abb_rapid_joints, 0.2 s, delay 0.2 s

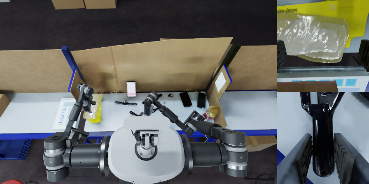R joints -59 97 43 -84 20 110 -7, 384 -34 40, -1 0 -100, 85 -52 -1, 23. L joints 49 79 -65 -91 -29 124 60, 474 426 114, -2 1 -100, -100 1 2, 80. Camera -171 21 1281, 56 1 -83, -1 -100 -2
T_ROB_R: MoveAbsJ [-58.5,96.9,42.7,-84.5,20.0,110.4,-6.9], vmax, fine, tool0;
T_ROB_R: g_MoveTo 23.1;
T_ROB_L: MoveAbsJ [48.8,79.2,-64.9,-91.1,-29.4,124.4,60.4], vmax, fine, tool0;
T_ROB_L: g_MoveTo 80.0;

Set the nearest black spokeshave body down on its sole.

T_ROB_R: MoveAbsJ [-56.4,93.5,39.5,-83.6,24.7,107.4,-21.0], vmax, fine, tool0;
T_ROB_R: g_MoveTo 0.0;
